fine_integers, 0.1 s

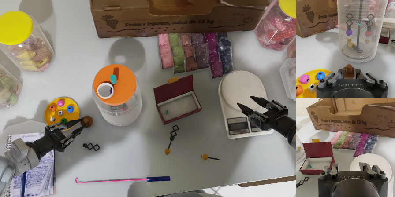R 325 -283 140, 74 36 -57, 32 -93 -17, 50. L 373 223 35, 48 -75 -46, -84 -54 0, 24. Camera 100 53 980, 32 -6 -95, -17 -99 0
32514,-28295,14046,-25285,-3107,-12647,4955,37313,22334,3530,20421,-11156,12363,2419

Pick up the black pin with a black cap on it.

33509,-25661,13327,-24736,-2833,-11761,3607,36453,23213,4561,20423,-11421,12222,3475
